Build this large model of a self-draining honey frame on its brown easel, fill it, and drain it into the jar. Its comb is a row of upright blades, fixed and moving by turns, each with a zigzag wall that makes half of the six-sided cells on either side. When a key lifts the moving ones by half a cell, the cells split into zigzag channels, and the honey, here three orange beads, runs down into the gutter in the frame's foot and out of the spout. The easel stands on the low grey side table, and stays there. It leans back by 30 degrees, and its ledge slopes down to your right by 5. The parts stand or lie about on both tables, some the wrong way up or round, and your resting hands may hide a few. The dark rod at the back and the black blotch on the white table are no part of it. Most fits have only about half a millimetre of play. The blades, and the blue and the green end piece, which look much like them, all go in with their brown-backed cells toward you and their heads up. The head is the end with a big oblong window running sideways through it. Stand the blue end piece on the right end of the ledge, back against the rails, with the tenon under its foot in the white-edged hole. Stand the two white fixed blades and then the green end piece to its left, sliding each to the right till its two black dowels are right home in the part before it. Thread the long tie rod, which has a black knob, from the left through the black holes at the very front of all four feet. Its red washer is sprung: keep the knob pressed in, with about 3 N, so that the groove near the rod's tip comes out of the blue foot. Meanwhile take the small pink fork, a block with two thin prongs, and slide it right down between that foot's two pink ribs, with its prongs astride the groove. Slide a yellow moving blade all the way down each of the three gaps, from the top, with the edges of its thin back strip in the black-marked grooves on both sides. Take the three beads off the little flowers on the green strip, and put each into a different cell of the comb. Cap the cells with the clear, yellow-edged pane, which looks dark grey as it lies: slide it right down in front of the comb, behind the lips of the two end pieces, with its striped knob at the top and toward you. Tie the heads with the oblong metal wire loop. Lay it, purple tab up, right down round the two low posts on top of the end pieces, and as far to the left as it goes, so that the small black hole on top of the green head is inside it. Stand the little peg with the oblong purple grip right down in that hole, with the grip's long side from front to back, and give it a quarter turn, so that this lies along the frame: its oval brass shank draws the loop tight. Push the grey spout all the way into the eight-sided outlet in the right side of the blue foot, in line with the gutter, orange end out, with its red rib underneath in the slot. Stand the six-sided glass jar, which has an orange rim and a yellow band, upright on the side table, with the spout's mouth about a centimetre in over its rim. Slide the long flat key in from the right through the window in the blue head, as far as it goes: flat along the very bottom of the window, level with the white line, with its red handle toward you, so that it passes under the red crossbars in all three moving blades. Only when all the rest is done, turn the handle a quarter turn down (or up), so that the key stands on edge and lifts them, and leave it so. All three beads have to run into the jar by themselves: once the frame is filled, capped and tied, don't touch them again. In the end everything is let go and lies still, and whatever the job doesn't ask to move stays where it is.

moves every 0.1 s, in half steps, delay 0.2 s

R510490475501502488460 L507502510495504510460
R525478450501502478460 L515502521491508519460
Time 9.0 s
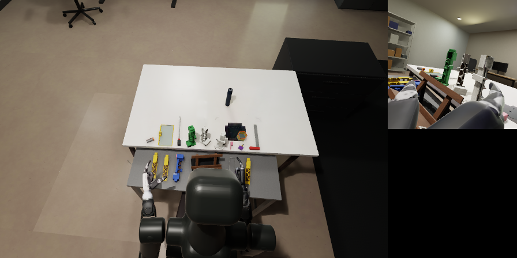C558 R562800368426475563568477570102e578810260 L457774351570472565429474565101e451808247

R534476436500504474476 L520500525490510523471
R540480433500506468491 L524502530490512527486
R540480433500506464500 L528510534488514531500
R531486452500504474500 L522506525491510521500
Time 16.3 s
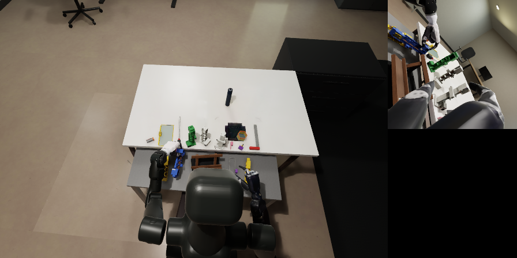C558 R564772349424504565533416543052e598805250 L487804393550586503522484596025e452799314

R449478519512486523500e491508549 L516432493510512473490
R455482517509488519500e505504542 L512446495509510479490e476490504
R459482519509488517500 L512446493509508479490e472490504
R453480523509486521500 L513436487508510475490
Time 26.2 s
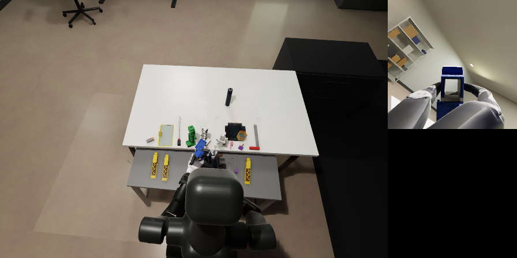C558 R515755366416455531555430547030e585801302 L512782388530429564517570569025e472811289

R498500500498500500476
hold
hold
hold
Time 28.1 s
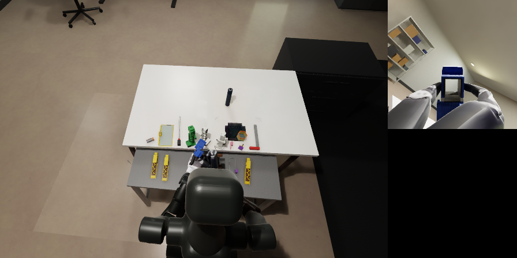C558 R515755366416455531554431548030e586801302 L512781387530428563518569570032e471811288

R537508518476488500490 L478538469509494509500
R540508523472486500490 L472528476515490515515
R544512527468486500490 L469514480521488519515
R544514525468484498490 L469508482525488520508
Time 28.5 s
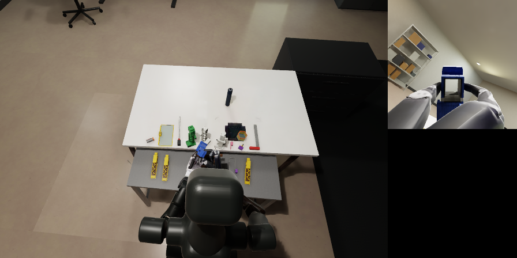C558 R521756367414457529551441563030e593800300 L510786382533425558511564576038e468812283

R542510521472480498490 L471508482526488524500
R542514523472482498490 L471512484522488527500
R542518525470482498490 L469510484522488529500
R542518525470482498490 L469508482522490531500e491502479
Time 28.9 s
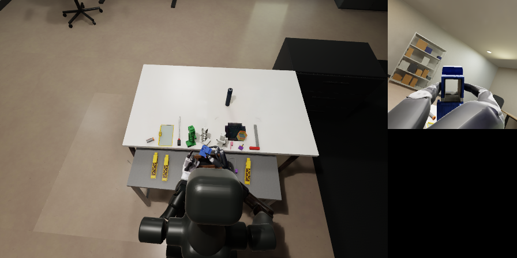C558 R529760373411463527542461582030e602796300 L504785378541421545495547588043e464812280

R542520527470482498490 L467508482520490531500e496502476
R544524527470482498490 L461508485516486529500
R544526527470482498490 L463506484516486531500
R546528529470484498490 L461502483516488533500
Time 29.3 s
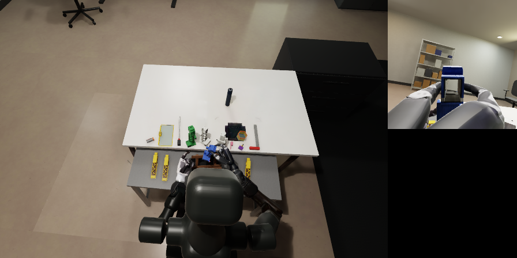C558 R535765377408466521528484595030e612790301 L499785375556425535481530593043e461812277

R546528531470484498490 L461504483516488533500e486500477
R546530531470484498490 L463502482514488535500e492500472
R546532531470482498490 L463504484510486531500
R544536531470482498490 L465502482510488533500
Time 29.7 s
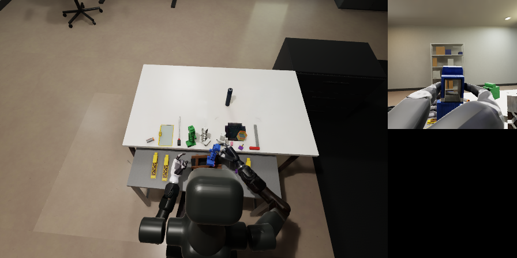C558 R542772381406469516514508599030e619784303 L492784371571437532468511594044e456812274

R544540533470484498490 L463502482510486535500
R544542533468484500490 L461500483510484535500e480496471
R544542533468482500490 L463500480508484536500e486498469
R532550532476486500490 L465502482506486532500
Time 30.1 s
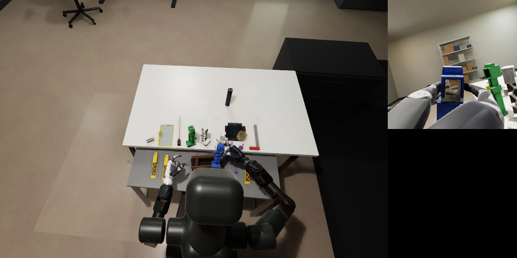C558 R549781385405471509499532595030e622778307 L487784368583454533460493591044e451811270

R522556533484492501490 L469502484506486530500
R510548525488494503490 L471502490505488522500
R497524512494496502490e486492523 L471500486506488524500
R495500508e499486514 L469500484506486534500
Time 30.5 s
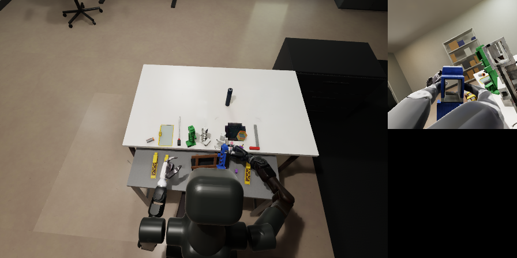C558 R556793390404472506492547588030e620775312 L483784365587470538455480587044e448810266

R501490508 L463498480506484536500e478492471
R505490508 L463498480506484536500e480492469
R504494504 L465500480506484536500
R504496502 L467500480506484536500
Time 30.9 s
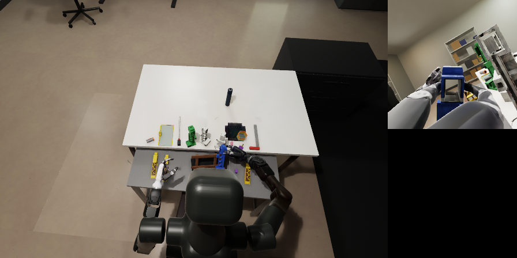C558 R554793390404471504490546588030e619775314 L478783361589490545454464581044e443809262

R504498504 L465498480508484536500
L465496480508484536500
L465498480506486536500
L465498480506486536500
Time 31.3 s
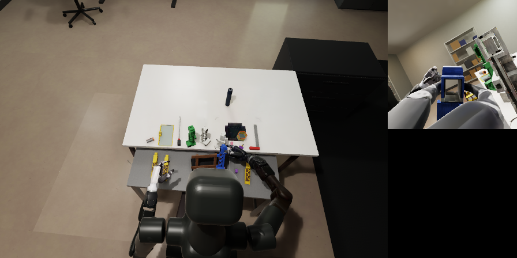C558 R554793391404471505491546588030e619774314 L472783358584510554458447574044e438807257

Re506488504 L465498480506486536500
Re506488504 L467496480506486536500
L469496480505488538500
L469496480505488538500
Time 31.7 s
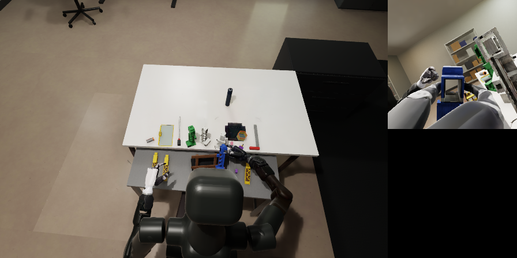C558 R554793390405471505490546588030e619774315 L467782354574528562468434568044e433803252

R500504498 L471498480504490534500
R498504498 L475500482502492528500
L479500485500494524500
L487500491499496514500
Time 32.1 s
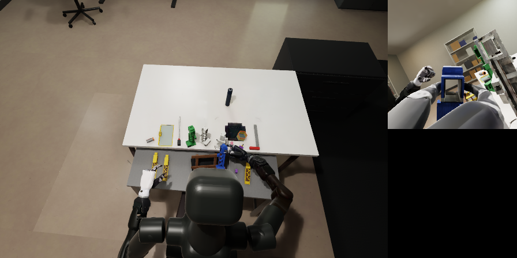C558 R554793391404471505491546588030e619773315 L462781351561542568480426564044e429800248

L487500493501496512500
L485500493501496516500
L485498491501496518500
L485498491501496518500
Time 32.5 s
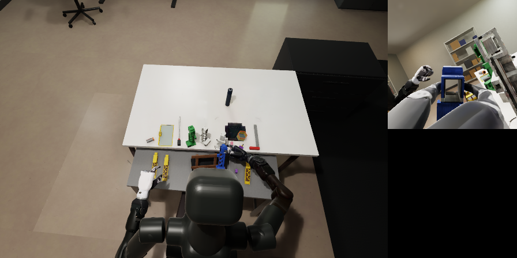C558 R554793391404471505491546588030e619773315 L460781349554548569487424563044e426798246

L487500493499496512500
L492500497498498506500
L496500498
hold
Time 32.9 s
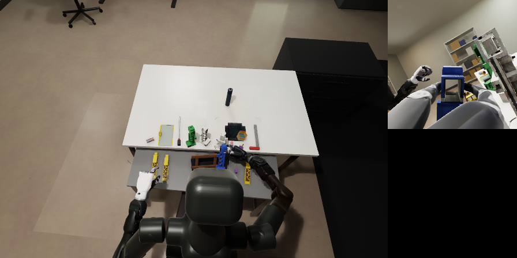C558 R554793391404471505491546588030e619773315 L458781348548552570492423563044e424796245

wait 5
R500504502
R498508504502500498490
R498512506
R494512506
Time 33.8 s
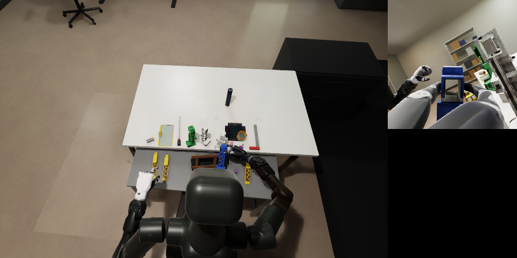C558 R555793391404471506492546589030e619773315 L458781348548553570493423563044e424796245

R494514500
R494516496
R495516492
R496514498
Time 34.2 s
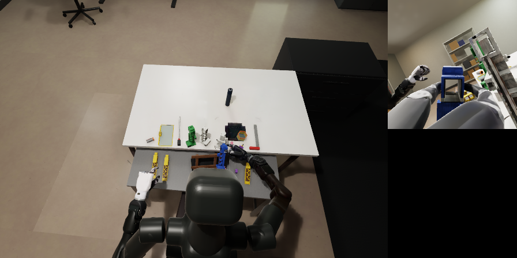C558 R555794392404471505492545589030e618774316 L458781348548553570493423563044e424796245

R494510504
R494514500
R494518494
R496516494
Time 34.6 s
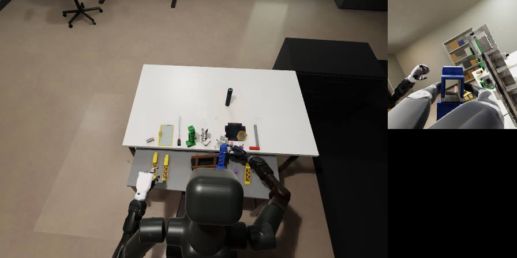C558 R555796393404471505491545589030e617774317 L458781348548553570493423563044e424796245

R498518494496498498490
R498520494
R498516494
R498514496
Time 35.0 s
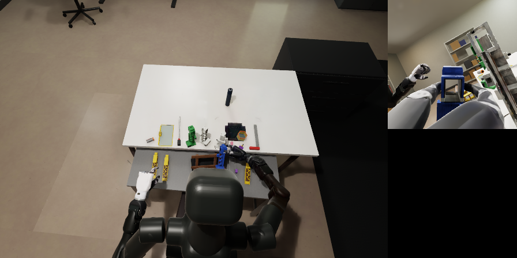C558 R554796392405471504490545589030e616775317 L458781348548553570493423563044e424796245

R498510498
R498508498
R498508496
R498510496
R498508498
R500506498
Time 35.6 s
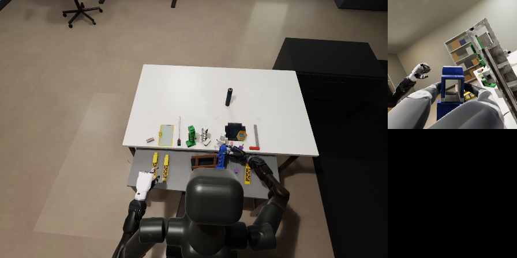C558 R554797392404471504490546588030e616775317 L458781348548553570493423563044e424796245

hold
hold
hold
hold
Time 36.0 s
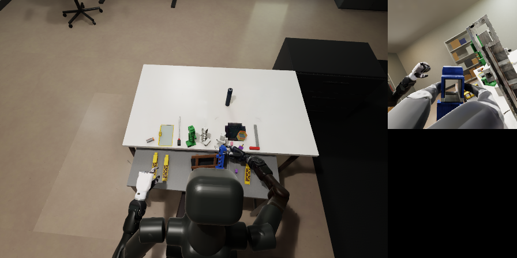C558 R554798392404471504490546588030e616775317 L458781348548553570493423563044e424796245

R500500500500502500520
R500500500500500500520
R502500502500500500515
R500498500500500500505
R498496498
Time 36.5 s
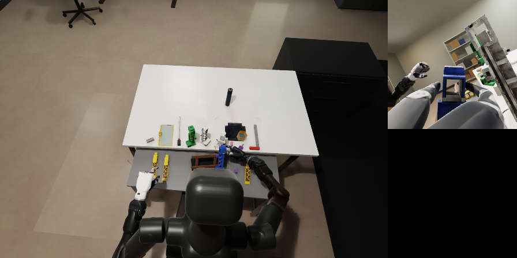C558 R554798392404472505491546588038e616775317 L458781348548553570493423563044e424796245

hold
hold
hold
hold
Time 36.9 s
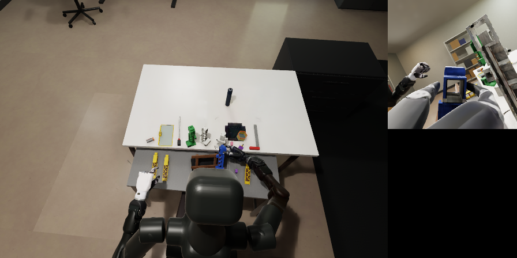C558 R554798392404472505491546588038e616775316 L458781348548553570493423563044e424796245

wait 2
R516504501
R530508500
R546510501
R554508500
R558480500504502496516
R558452500507504491516
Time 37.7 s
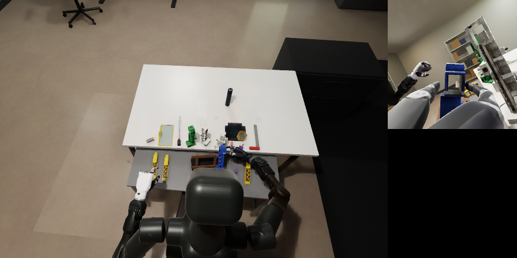C558 R560799391404472504490546588038e618774316 L458781348548553570493423563044e424796245

R558430504517508483509
R557424510522510476500
R541434517524514474500
R526446524526518476500
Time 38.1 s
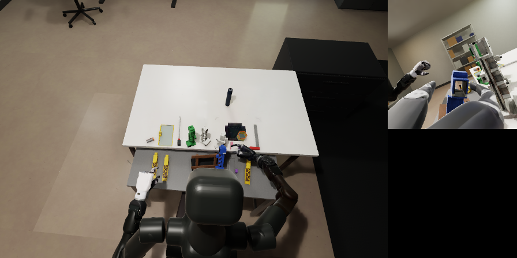C558 R570790392402480506498539592051e625768313 L458781348548553570493423563044e424796245

R506464524527518480500
R494478524525518482500
R482486525523520486500
R474490528523522488500e484526501
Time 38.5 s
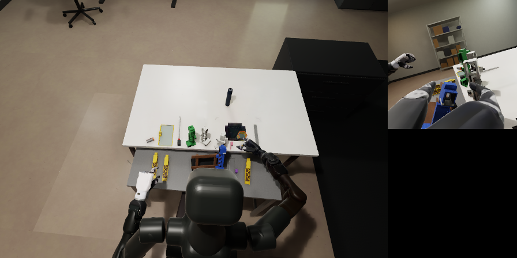C558 R573783398402494519517522596051e630764311 L458781348548553570493423563044e424796245

R464498525523522488500
R457512521519522491500
R455518515512512495500
R455516509506504500500
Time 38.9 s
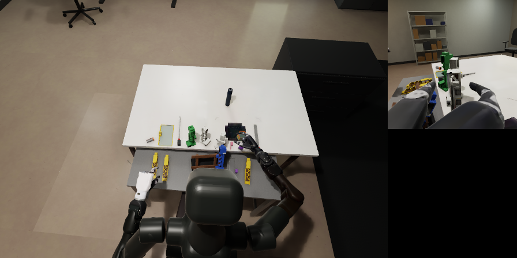C558 R570780405407500536536501593051e627767312 L458781348548553570493423563044e424796245

R462512509504504500500
R470508508
R474506506502502500500
R478506505504502498500
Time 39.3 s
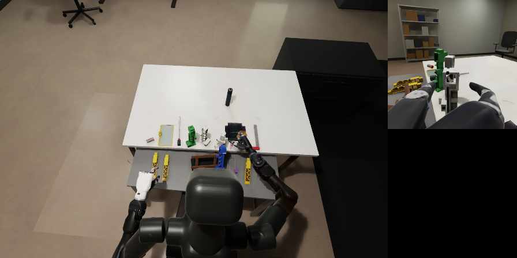C558 R563783406408499539539498592051e623771313 L458781348548553570493423563044e424796245

R480506505504502498500
R480506505
R480506505502502500500
R486504503
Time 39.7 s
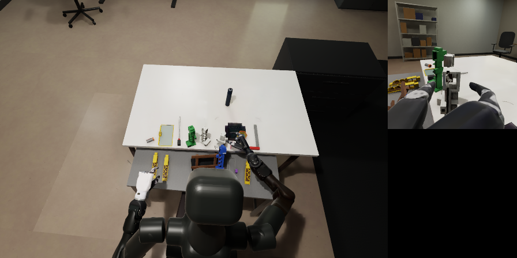C558 R561784407409500541541496591051e621772314 L458781348548553570493423563044e424796245

R490500501
R496500502
hold
R496500500
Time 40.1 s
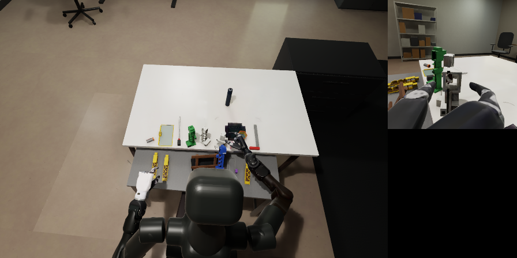C558 R560785408409500542542496591051e619773315 L458781348548553570493423563044e424796245

R494498500
R496500500
hold
hold
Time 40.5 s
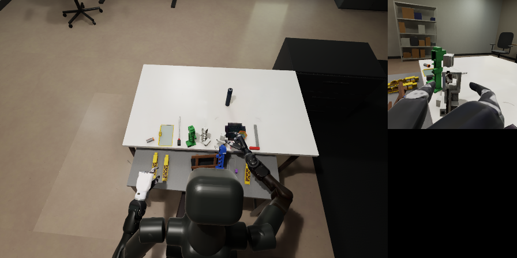C558 R559785408409500542542496591051e619773315 L458781348548553570493423563044e424796245

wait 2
R490502505
R482504507
R478504507
R484502505
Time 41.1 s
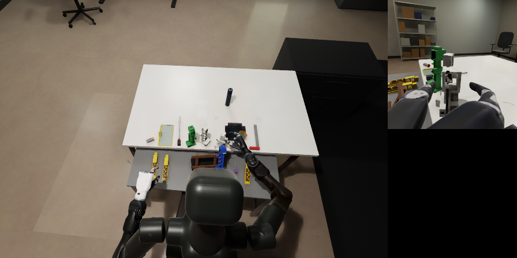C558 R558785408409500542542496591051e618774316 L458781348548553570493423563044e424796245

R488500505
R488500507
R486500507
R484500507
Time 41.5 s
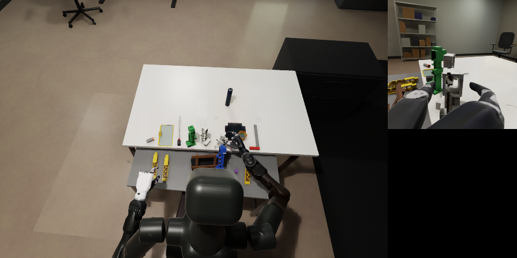C558 R555786409409500542542496591051e616774317 L458781348548553570493423563044e424796245

R488498505
R494498502
R498498500
R500500500498500500460
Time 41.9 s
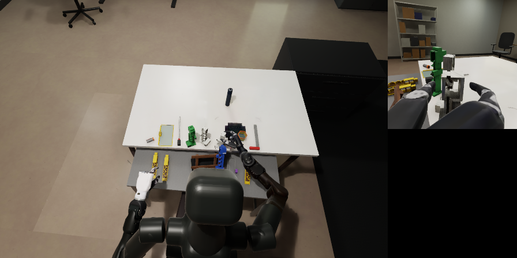C558 R553786410409500542542496591051e614775318 L458781348548553570493423563044e424796245

R502500500498500500460
R500500498500500500471
R500498498500500500476
R500498500500500500476
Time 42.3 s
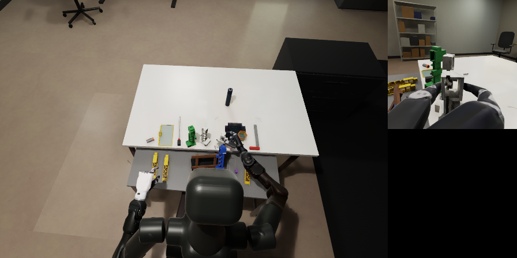C558 R553786410409500542542496591030e614774318 L458781348548553570493423563044e424796245

R502500500500500500476
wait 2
L522496503495508488509
L544490505488516475509
L555488506486522471505
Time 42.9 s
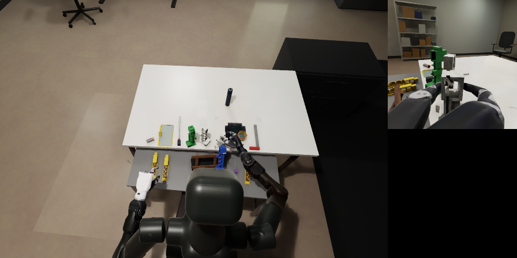C558 R553786410409501542542496591030e614774318 L458781348550553569492424564047e424797246

L555484508488522473500
L553488510488522473500
L553488510490524471500
L553488510490524473500
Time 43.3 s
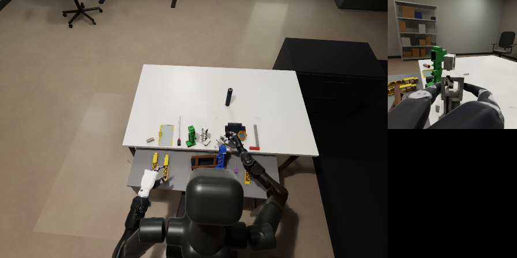C558 R553786410409501542542496591030e614774318 L469779349570547554488433573050e424798251

L555488510490524473500e521522543
L555486508492526472500e525522544
L555486510492526472500
L555486510492526472500
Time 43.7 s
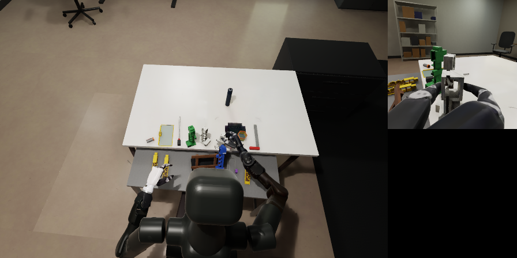C558 R553786410409501542542496591030e614774318 L479778350586535538488442580050e427801259

L557486510494528472500
L557486510494528474500
L557486510494528474500
L557486508496528474500
